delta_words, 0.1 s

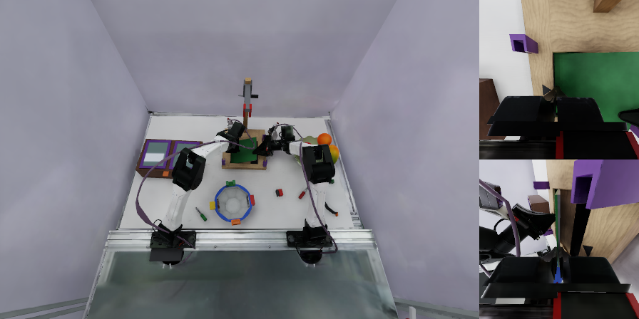R 102 909 572, -90 38 20, 39 92 -1, 6. L -25 941 601, 2 84 55, 100 0 -2, 0. Camera 973, 1 87 50, 100 -2 0

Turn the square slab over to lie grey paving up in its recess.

R close 6 L left 20 up 29 near 24 tipnear 2
